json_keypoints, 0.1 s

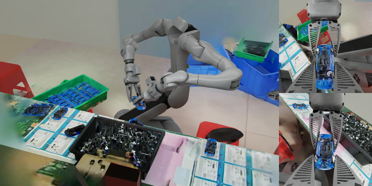R 363 149 114, 10 72 -68, 94 15 30, 64. L 354 196 121, 31 -57 -76, -95 -12 -29, 59. Camera 837 1549 1178, -28 -78 -56, -94 34 0
{"right": {"points": [350.9, 62.0, 195.3, 323.7, 142.5, 100.8, 402.6, 155.4, 126.3]}, "left": {"points": [317.7, 264.9, 212.0, 316.8, 191.4, 109.3, 392.1, 200.6, 132.6]}}

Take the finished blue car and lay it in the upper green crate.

{"right": {"points": [351.1, 61.8, 195.2, 327.3, 143.0, 102.0, 399.0, 154.8, 125.1]}, "left": {"points": [317.7, 265.1, 211.9, 310.7, 190.6, 107.4, 398.1, 201.3, 134.5]}}
